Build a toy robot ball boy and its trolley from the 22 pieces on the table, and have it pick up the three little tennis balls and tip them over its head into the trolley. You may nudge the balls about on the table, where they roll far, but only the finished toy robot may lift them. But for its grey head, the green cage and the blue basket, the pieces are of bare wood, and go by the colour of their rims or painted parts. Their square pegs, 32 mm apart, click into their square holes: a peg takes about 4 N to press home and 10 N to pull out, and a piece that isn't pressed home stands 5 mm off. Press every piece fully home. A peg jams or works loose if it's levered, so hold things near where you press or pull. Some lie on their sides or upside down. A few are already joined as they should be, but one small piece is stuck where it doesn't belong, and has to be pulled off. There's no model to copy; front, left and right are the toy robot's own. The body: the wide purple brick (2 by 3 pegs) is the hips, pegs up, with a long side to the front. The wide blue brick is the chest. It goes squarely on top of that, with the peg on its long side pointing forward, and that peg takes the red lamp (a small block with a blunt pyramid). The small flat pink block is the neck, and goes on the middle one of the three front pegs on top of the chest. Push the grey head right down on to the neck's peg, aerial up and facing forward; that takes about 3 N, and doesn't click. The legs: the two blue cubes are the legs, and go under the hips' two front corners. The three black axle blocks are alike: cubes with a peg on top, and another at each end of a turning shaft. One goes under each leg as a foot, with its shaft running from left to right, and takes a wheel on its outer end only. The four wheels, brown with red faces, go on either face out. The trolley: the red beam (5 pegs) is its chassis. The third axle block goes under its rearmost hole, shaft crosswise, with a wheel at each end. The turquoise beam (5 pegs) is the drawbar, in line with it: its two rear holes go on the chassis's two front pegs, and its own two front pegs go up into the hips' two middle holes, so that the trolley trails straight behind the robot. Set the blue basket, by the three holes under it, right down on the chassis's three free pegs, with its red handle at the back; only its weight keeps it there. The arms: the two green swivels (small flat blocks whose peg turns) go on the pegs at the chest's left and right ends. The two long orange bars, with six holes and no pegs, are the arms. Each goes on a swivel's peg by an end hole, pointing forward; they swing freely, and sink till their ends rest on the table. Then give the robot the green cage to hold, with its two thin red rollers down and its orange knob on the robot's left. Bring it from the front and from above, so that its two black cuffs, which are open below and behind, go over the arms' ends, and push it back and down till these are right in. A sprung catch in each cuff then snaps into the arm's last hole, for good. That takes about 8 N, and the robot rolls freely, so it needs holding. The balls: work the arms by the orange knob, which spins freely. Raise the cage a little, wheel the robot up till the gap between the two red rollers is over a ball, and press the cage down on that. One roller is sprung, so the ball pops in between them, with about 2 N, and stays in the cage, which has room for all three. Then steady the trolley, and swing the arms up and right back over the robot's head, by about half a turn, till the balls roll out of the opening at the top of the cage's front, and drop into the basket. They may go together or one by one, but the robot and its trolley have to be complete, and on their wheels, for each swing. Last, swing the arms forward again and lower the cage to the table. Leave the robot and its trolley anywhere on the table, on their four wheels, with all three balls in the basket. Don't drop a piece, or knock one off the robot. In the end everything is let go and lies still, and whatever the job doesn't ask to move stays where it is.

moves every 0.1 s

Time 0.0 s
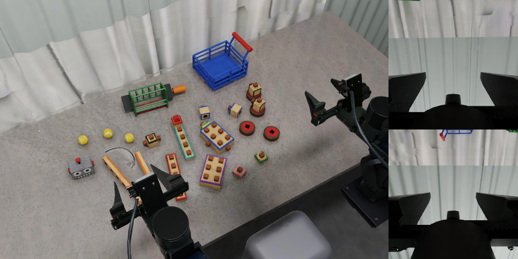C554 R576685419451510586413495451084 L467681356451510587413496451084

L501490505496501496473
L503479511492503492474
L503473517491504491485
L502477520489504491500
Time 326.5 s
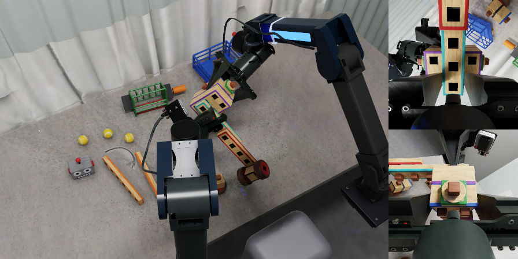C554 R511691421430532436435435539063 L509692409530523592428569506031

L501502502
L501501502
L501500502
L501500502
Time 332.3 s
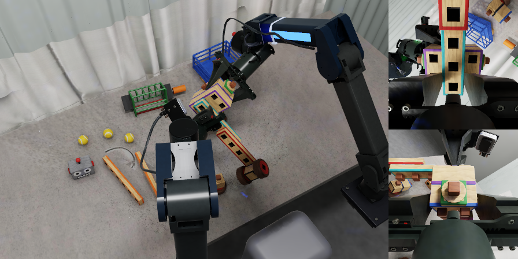C554 R510690420430532436435434538063 L508691409530523592428569506031

hold
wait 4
L501501500
L501502500
L501501501
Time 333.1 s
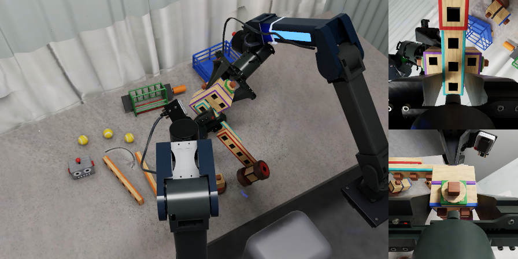C554 R510690421430532436435434538063 L509692408531524592428569506031

L500499503
L500498503
L499497504
L499497504
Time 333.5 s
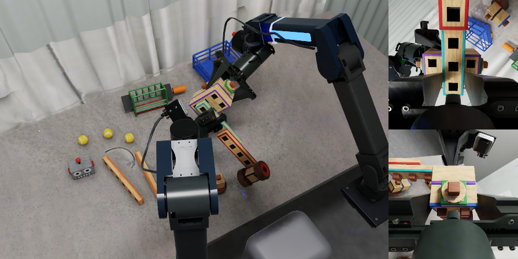C554 R510690421430532436435434538063 L509693409531525592428570506031

L499497504
L499497503
L499496503
L499496503
L499496503
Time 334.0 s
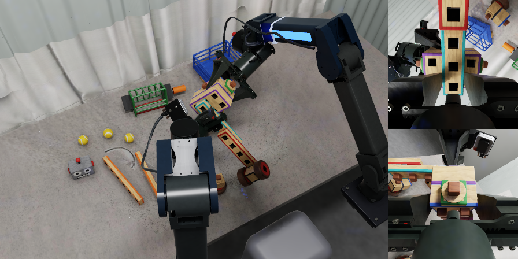C554 R511690421430532436435434538063 L509693409531524592428569506031

L499497502
L499498501
hold
hold
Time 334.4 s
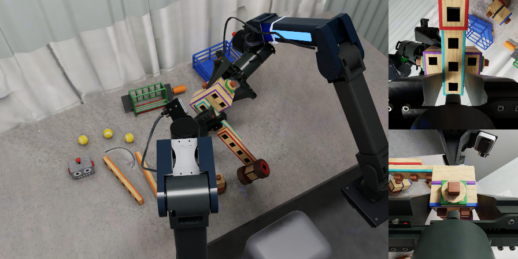C554 R511690421430532436435434538063 L509692410531524592428569506031

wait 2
R500500499 L500501501
L501502503
R500499499 L501501503501501499490
R499498498499500500490 L501500503502502499490
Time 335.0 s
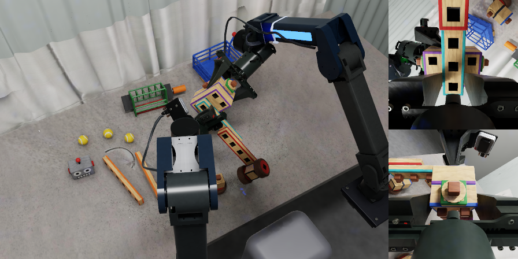C554 R511691422430532437435434538063 L509693410531523592428569507031

R498497495 L500500503500502500490
R498496493497499500490 L501499504497501501490
R497495492497499500490 L501499504497498501490
R496494490496498501490 L502499504499496501490
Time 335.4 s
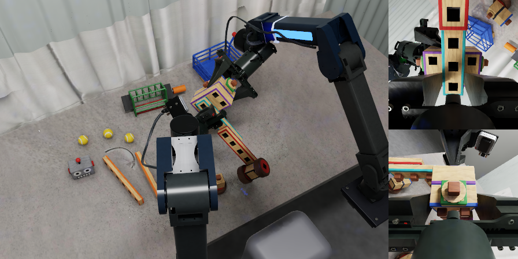C554 R511691423429533438435434539063 L510692411531525592428569506031

R496495489496498501490 L502500503502497500490
R496494488496498501490 L502499502504499499490
R496494488495498501490 L501499501503501500490
R495493488495499501490 L501497501500502500490
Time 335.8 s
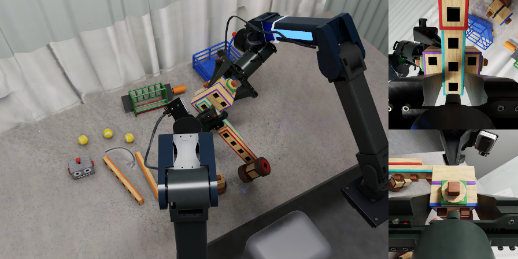C554 R512692423430534438435434538063 L510693411530524592428569506031

R495492488494499501490 L500497501
R495492488495499501490 L499498502
R495492489496498502490 L499497503
R495492489496498502490 L499497503
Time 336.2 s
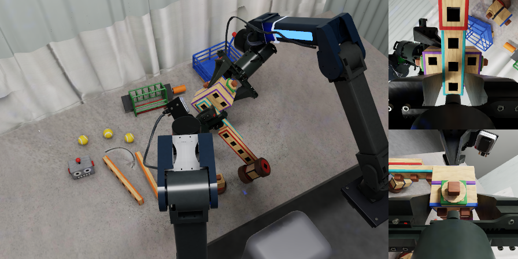C554 R511691423429533438435435539063 L510693411531524592428569506031

R495492489496498501490 L500498502
R495493488495498501490 L500499502
R495494488495498501490 L500499502
R495494488495498501490
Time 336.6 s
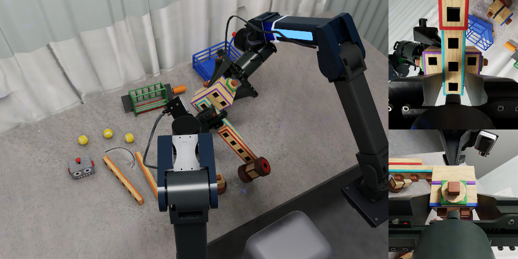C554 R511691423429534438435435539063 L510693412531524592428569506031

R495494488495498501490
R497496492497499501490 L500499501
R498498495498500501490 L500500500
R499499499499500500490 L500500499
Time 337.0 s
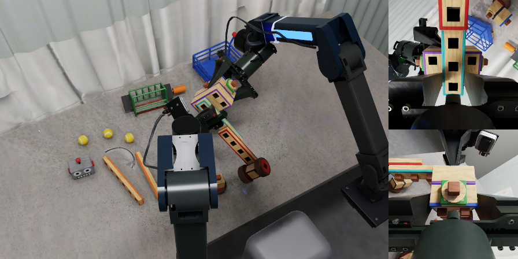C554 R512692423429534438435435539063 L510693411531524592428569506031

R500500503501500500490 L500500499
R500499502 L499500498
L499502496
R500501500 L497501494
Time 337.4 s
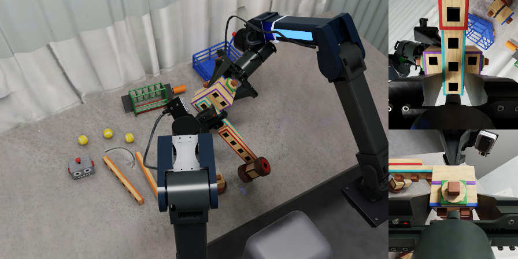C554 R511691422430534437434435538063 L510692411531523592428569506031

R499500499500500501490 L496499493
R499499498499500501490 L495498493
R498497498 L496499492500502500490
R499497499 L498502494
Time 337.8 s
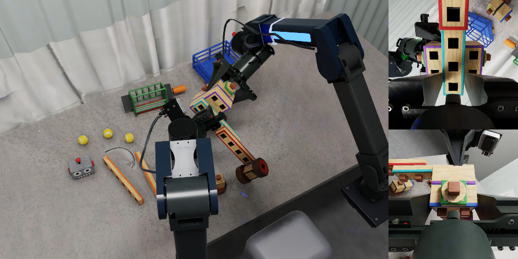C554 R511691420431533436433436538063 L508691409531522592428569507031

R499497502 L502502496
R499497503 L504500498
R499497503 L503501498
R499497503 L502502499
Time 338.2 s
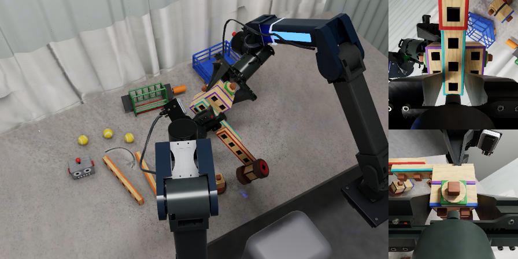C554 R510691420431533436434436539063 L508691409532522592428569508031

R500497503 L501502499
R500498503 L500502499
R500499502 L500503499
R500499502 L500503499
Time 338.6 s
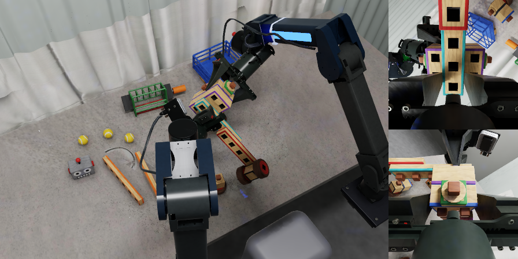C554 R510691420430532436434435539063 L509691409532522592428569508031

L500503499
L500502499
hold
hold
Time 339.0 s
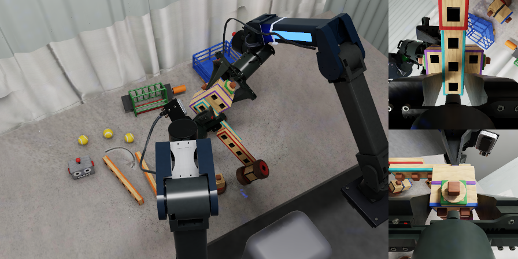C554 R510691421430532436435435539063 L509691409532523592428569507031

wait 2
L501501499
L501502500
L501502502
L502500503
L502498503
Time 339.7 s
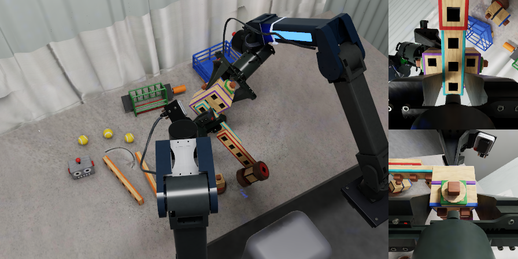C554 R510690421430532436435435539063 L509693409532524592428569507031

L502497504
L501498504
L501498504
L501498503
